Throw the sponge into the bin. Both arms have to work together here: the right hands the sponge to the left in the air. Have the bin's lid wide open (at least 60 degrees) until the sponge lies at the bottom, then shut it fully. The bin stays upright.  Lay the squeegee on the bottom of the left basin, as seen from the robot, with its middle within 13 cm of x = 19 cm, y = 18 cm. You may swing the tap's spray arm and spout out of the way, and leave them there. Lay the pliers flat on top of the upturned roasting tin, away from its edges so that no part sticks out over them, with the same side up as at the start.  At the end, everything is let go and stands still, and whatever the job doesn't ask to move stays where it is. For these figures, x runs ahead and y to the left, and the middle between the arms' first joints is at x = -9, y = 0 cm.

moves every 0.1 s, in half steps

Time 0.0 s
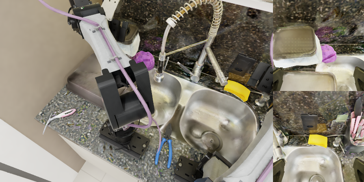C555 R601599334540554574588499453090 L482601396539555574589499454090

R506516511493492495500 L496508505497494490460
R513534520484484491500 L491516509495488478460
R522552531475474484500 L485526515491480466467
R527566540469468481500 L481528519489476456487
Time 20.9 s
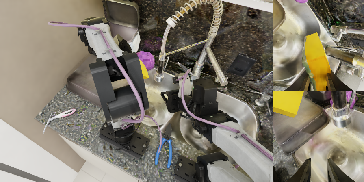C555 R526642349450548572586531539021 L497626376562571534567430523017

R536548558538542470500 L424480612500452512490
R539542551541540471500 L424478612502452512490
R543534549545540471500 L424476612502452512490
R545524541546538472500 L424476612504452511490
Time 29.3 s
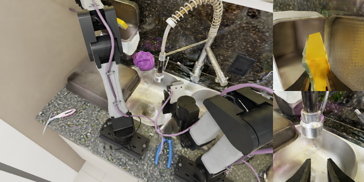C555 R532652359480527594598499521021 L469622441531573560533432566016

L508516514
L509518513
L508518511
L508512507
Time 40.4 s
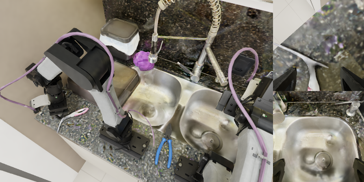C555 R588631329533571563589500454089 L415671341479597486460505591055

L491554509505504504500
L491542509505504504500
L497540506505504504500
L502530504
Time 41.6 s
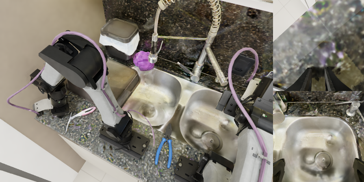C555 R588631329533571563589500454089 L412678342475596489461501592010

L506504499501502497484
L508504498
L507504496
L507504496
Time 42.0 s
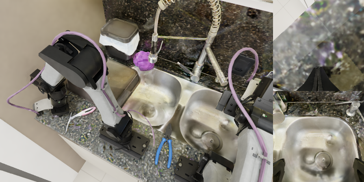C555 R588631329533571563589500454089 L412678342475596489462501592000

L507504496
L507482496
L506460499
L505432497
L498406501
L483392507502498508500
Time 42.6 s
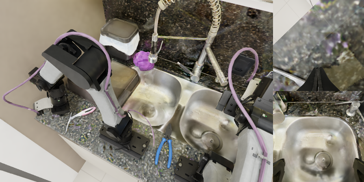C555 R588631329533571563589500454089 L415672341479597488462503592000

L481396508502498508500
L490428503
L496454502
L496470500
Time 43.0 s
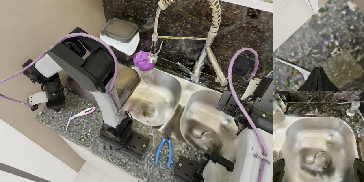C555 R588631329533571563589500454089 L415665341480597488462504592000

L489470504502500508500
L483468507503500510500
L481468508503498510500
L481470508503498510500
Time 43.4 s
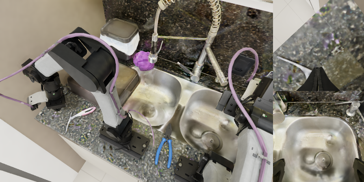C555 R588631329533571563589500454089 L414663342479597488462503592000

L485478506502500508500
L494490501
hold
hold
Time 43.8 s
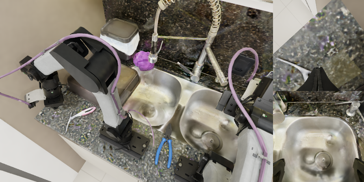C555 R588631329533571563589500454089 L413661342477597489462501592000

hold
L522506502502498495540
L544510506505496488540
L571516509509496479540
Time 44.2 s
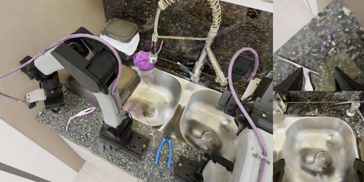C555 R588631329533571563589500454089 L414661342478597489460501592043

L594526510513494470517
L609534511515494465509
L612538514516494462500
L598550513513494466500
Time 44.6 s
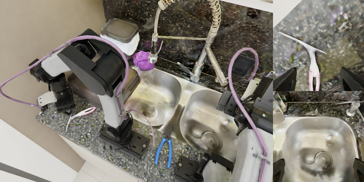C555 R588631329533571563589500454089 L427664343491599494459501591055

L585564513513494470500
L560570510509496479500
L537572509508498486500
L518566513507498492500
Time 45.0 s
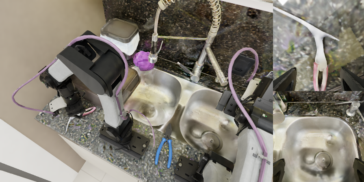C555 R588631329533571563589500454089 L435672343499600497457502590055

L513560511505498493500
L512544509503498494500
L515530506503500494500
L516522505503500494500
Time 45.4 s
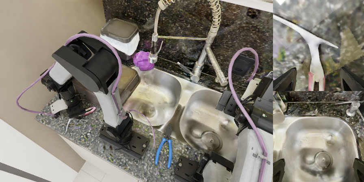C555 R588631329533571563589500454089 L433676344498600499457500590055

L522522502502500492500
L525522500501500490500
L524520498500500488500
L522518499500500491460
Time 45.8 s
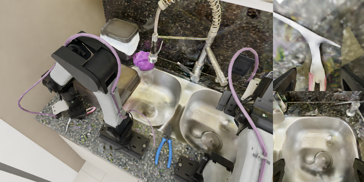C555 R588631329533571563589500454089 L435677344500600499457501590046

L513512500499500494460
L509506500501500497464
L504502500501500497479
L504502500499500498480
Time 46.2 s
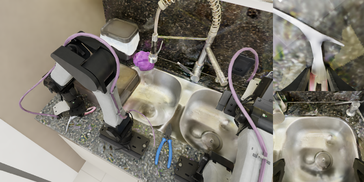C555 R588631329533571563589500454089 L436678344501600499457501590021

L504502498499500498480
L504480498
L504460498
L504432498
L498406501
L489396504
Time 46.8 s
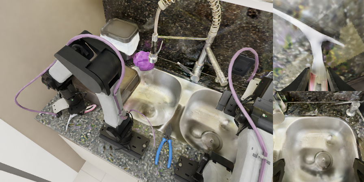C555 R588631329533571563589500454089 L436671344503600499457502590021

L492404502
L503434496
L506458494
L503472496
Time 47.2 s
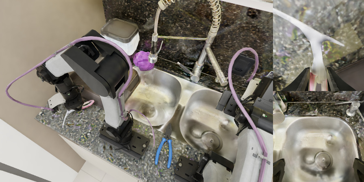C555 R588631329533571563589500454089 L437664344504600499457503590021

L496474500
L490474503501500506490
L489478504502500508490
L490484503501500506490
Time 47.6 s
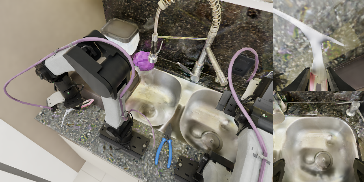C555 R588631329533571563589500454089 L436661344503600499457502590021

L496494500
hold
hold
hold
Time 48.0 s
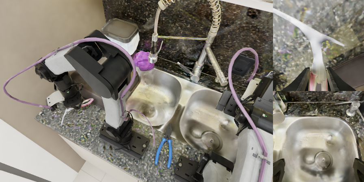C555 R588631329533571563589500454089 L436661345502600499457502590021

hold
hold
hold
hold
L511498508500512500490
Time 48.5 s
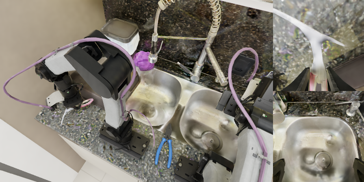C555 R588631329533571563589500454089 L436661344502600499457502590021

L527496515502526499490
L542492523502540499490
L555490522502550499490
L565494519498554496490
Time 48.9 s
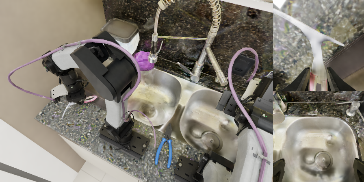C555 R588631329533571563589500454089 L441658350499600501474499597021

L569500514497556495490
L568502513494556494490
L568502511494556494490
L566500512495556496490
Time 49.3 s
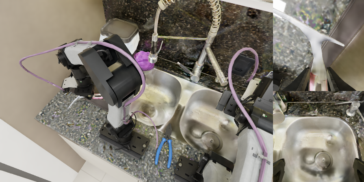C555 R588631329533571563589500454089 L450657355499600500503500600021

L565500510495556496490
L562500509495556496490
L562500509495556496490
L562500509495556496490
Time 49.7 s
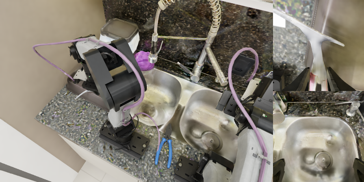C555 R588631329533571563589500454089 L460655359499600501532500595021

L560498510495556496490
L559498511495556496490
L556496515496556497490
L555494518497556499490
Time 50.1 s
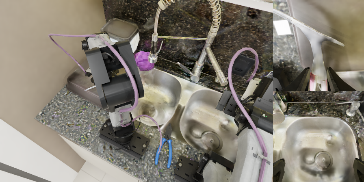C555 R588631329533571563589500454089 L469655362500600499558501582021

L554490520499556498490
L554492520499556498490
L555496518499556498490
L558500514497556499490
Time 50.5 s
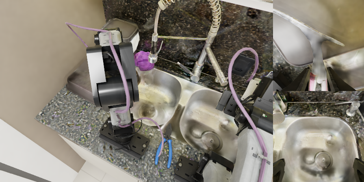C555 R588631329533571563589500454089 L479653366500600500579500562021

L559502511497556499490
L559504509496556500490
L558506507496554500490
L561508503496554500490
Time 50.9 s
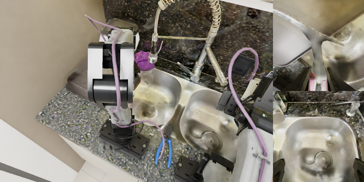C555 R588631329533571563589500454089 L489653367499600500593501537021

L562510500497554499490
L564512499497556499490
L564514501497556499490
L565516503499556498490
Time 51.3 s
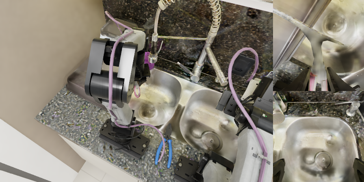C555 R588631329533571563589500454089 L500654366499600498600502508021

L567514506501556497490
L570514507501556497490
L573516508501556497490
L570532507501554497490
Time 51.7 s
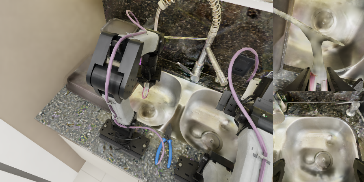C555 R588631329533571563589500454089 L511656366498600498598501480021

L567544506501552497490
L556564506501544497490
L544580506501536497490
L525596504501524497490
